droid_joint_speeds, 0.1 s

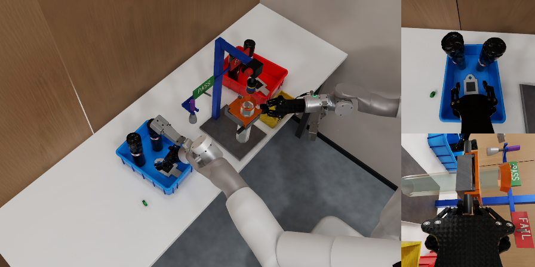R joints 19 38 -36 -82 -46 -23 -3, 539 -99 151, 71 69 -12, 17 0 99, 16. L joints -53 16 46 -47 -72 36 36, 684 231 72, 64 11 -76, 17 -99 0, 72. Camera 168 610 1183, 37 -40 -84, -73 -68 0

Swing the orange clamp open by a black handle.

[0.00, 0.01, -0.01, -0.02, 0.00, 0.01, 0.04, 0.79, -0.02, -0.13, 0.11, 0.40, 0.13, -0.22, -0.28, 0.00]
